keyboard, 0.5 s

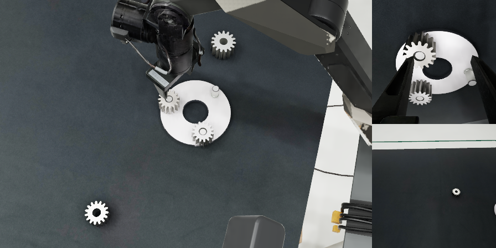R -18 748 382, -1 100 0, 67 0 74, 61. Camera 808, 0 93 37, 100 0 0

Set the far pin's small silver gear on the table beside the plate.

> a10 s12 e2 x1
